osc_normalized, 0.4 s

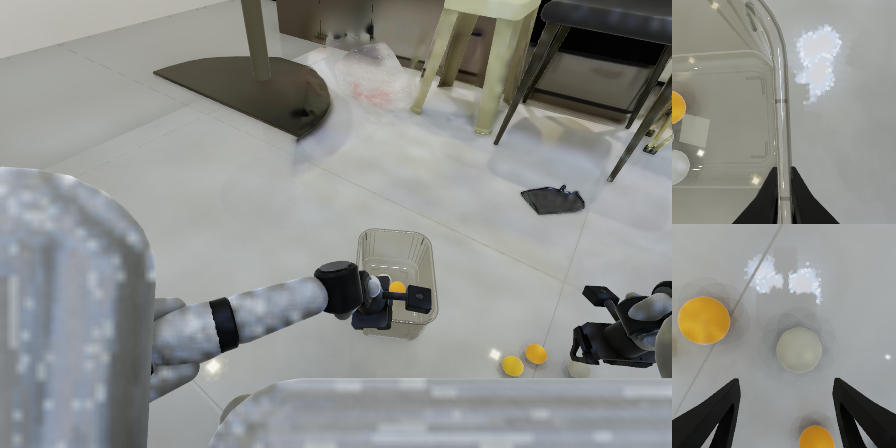R 331 -449 86, 10 0 -100, -6 -100 -1, 59. L 391 -38 118, 4 -35 -94, -98 15 -10, 7. Base. Camera 63 58 744, 69 0 -72, 0 -100 0

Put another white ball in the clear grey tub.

[-0.053, -0.066, -0.054, -0.015, 0.024, -0.042, -0.34, 0.000, 0.000, 0.000, 0.000, 0.000, 0.000, 0.95, 0.000, 0.000, 0.000]
